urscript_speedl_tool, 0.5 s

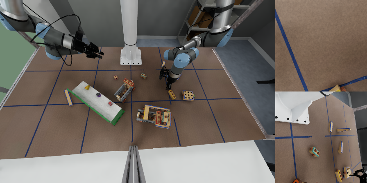R -252 475 516, 82 56 8, 57 -82 -8, 42. L 297 653 354, 9 100 -4, 29 1 96, 46. Camera 809, 4 91 42, 100 -5 0

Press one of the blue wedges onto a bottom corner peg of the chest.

speedl(in_tool([0.000, 0.000, 0.000, 0.00, 0.00, 0.00]), a=5) # right
rq_move(134) # right
speedl(in_tool([-0.052, 0.009, 0.018, -0.01, 0.02, -0.04]), a=5) # left
rq_move(119) # left
